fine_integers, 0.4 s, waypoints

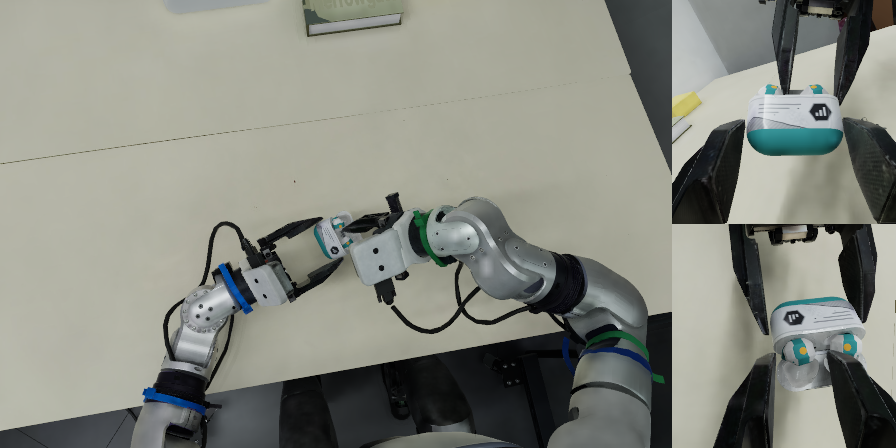R 291 2 119, 23 65 -72, 90 15 42, 26. L 298 38 111, 31 -95 -2, -89 -28 -37, 53. Camera 157 56 747, 25 -6 -97, -20 -98 0
29118,209,11867,-16069,-22136,-10485,2581,29817,3848,11124,12976,-13799,16858,5328

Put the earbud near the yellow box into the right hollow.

28852,-759,12391,-15874,-22218,-10537,2294,29646,3735,11226,12799,-13829,16885,1286
